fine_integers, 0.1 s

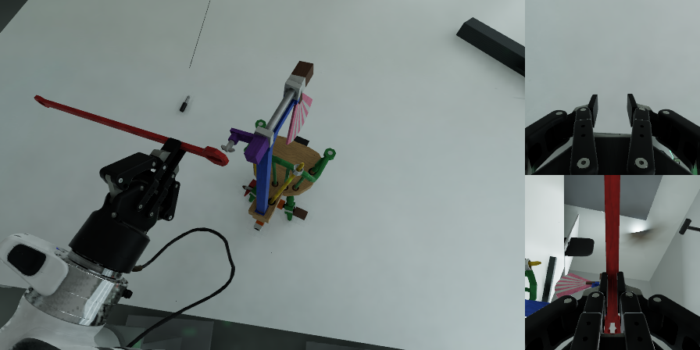R 328 154 420, 95 -29 5, 2 21 98, 11. L 409 630 310, 0 0 -100, 6 -100 0, 39. Camera 140 8 756, 45 5 -89, 14 -99 1
32828,15446,41993,11699,10672,8440,1144,40928,63003,31007,-31397,-865,53,3864

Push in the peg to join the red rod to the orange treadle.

33130,15109,40784,12114,10832,8073,10,40941,62983,31003,-31405,-857,52,3842
